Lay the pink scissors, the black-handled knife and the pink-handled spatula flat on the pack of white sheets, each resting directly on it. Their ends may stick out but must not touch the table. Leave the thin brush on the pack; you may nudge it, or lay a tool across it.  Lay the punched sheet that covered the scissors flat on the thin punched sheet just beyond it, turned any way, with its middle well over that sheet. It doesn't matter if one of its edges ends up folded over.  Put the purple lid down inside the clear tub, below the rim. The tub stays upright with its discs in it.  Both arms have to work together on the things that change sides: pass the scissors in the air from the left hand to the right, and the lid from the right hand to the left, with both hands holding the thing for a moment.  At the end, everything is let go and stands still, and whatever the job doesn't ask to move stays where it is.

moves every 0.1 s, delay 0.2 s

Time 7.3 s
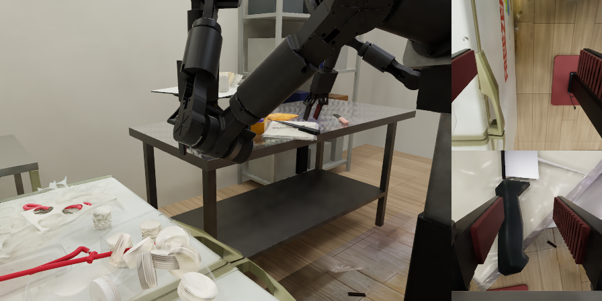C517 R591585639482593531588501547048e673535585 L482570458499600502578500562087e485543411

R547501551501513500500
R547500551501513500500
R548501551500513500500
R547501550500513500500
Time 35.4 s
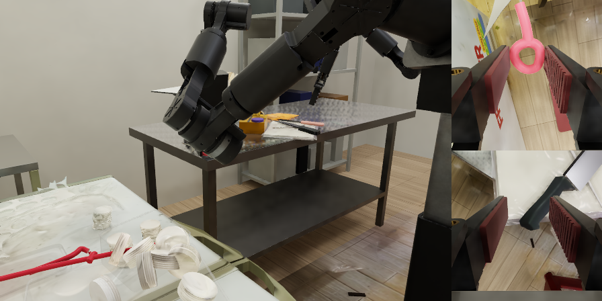C517 R585564617472595512529497596041e672526592 L487578492496598519593497538033e481537413

R478496439500479497500 L554496538501530500490
R477495439500479497500 L553496538502529501490
R477495439501479497500 L554495538502529501490
R478495439501479497505 L554496537501530501490
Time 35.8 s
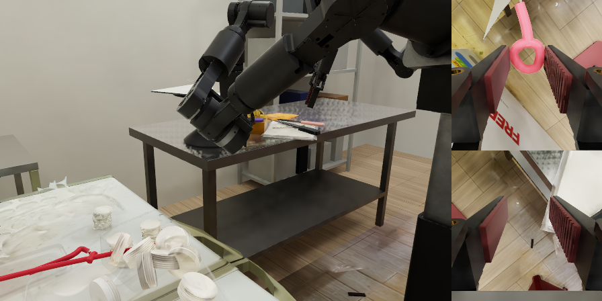C517 R576562591473596503497496600041e662524586 L509577508505598522600497493033e486535428

R478495438500478497505 L554496537502530500490
R480496445500481497505 L548496533502525500490
R483496453500484498500 L542496529501521501490
R488497468500489499500 L529497520501515500490
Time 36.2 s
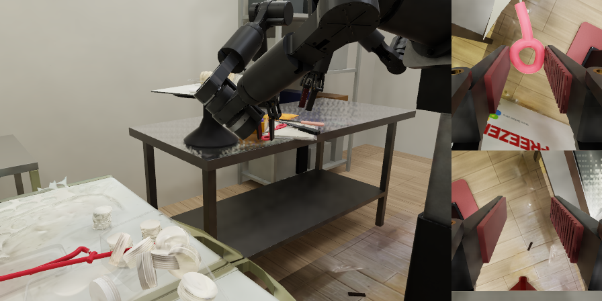C517 R567561566478597496466496594043e651520578 L531576523513597520587499450033e493530444

R493498480500494499500 L518497513501509500490
R497499490 L508498506500504500490
R499499497 L502499501
hold
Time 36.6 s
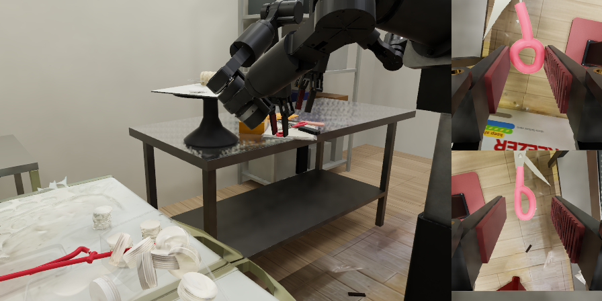C517 R563560554481598493453497588044e644517573 L542575531517597518575499434033e498527452

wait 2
R501508500
R503516501
R504523501500501500496
R504525501
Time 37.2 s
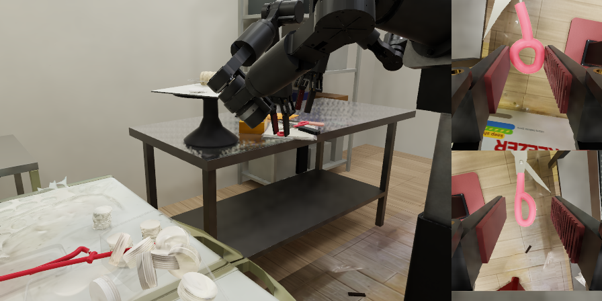C517 R563561553481598493453497588044e644518572 L542575531517597518575499434033e499526453

R503521501
R502517501
R501509501500501500460
R501503501500501500460
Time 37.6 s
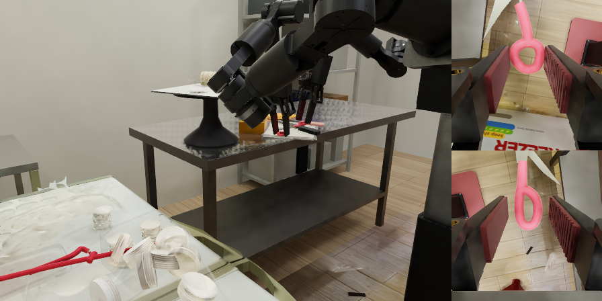C517 R564570554480598493453497588040e648523572 L542575531517597518575499434033e499526453

R500500500500500500472
R500500500500500500474
R500500500500500500474
R500500500500500500474
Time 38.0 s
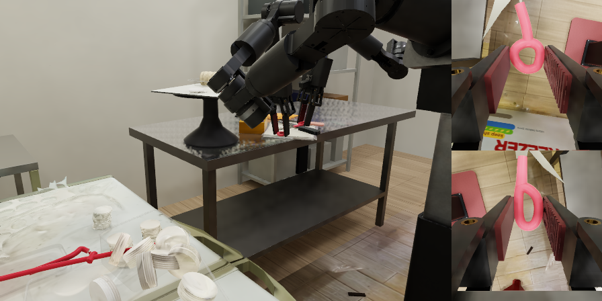C517 R564572554481598493454497589028e649524572 L542575531517597518575499434033e499526453

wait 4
L500500500500500500518
L500501500500500500518
L500499500500500500517
L500498500500500500506
R506504505 L499490499
R511509509 L499481498
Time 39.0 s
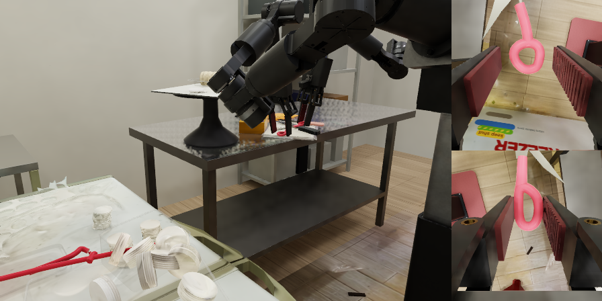C517 R564572554481598493454497589028e649525572 L542575531517597518575499434049e499526453

R515513520500506500490 L489474491
R517515530500512500490 L478471484
R514512539500519501490 L478481485
R509509544500525502490 L483491488
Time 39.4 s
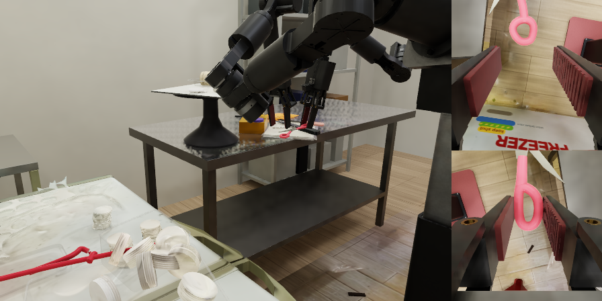C517 R569576559480598494459497591028e654528575 L539567528517597517575499433049e497523453

R507507548500529503490 L491496494
R507507550500531503490 L497499498
R507507551500531502490
R507506550500531502490
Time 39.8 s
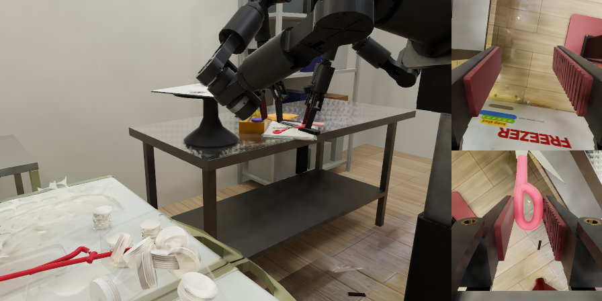C517 R572579578476597502497497600028e661532578 L534562524517597518575499434049e493522451

R506506550500531503490
R506507550499531503490
R506506546499528502490
R506505541500525502490
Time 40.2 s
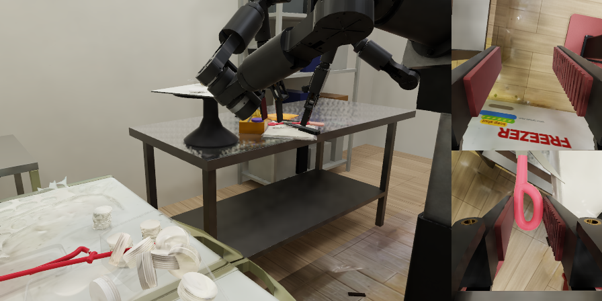C517 R574581599476596514544498590028e664535579 L534562524517597518575499434049e493522451

R504504528500517501490
R502503517500510501490
R501501508500505501490
hold
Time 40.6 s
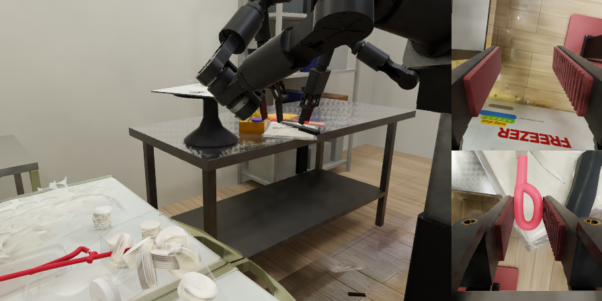C517 R577584614479596521570500571028e664535579 L534562524517597518575499434049e493522451

hold
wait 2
R498505502
R496510504
R495517507
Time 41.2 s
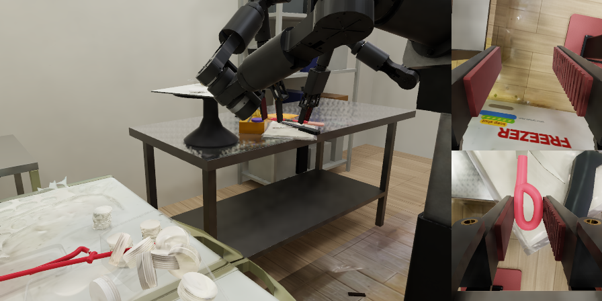C517 R577584616479595521572501569028e663535579 L534562524517597518575499434049e493522451

R494523508
R496520505
R498516502
R500513501
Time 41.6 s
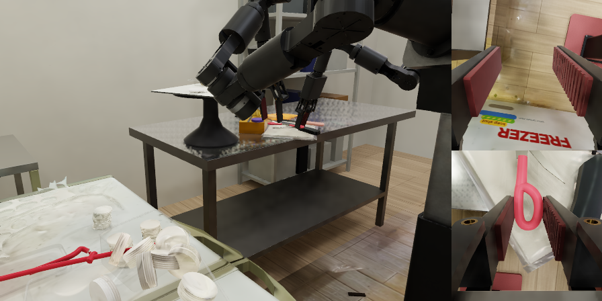C517 R574590619478595521572501569028e663535578 L534562524517597518575499434049e493522451

R501511500
R501507500500500499516
R500503500500500499516
R499500500500500500515
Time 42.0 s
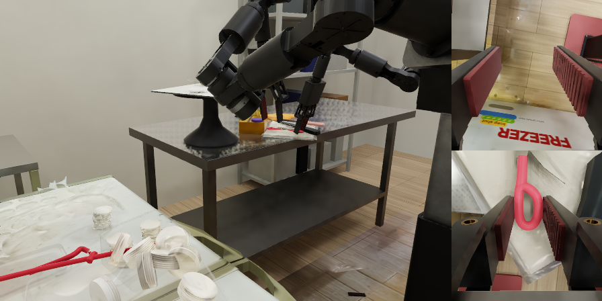C517 R574595619479595521572501569028e664537577 L534562524517597518575499434049e493522451

R500500500500500500507
hold
hold
R500493500
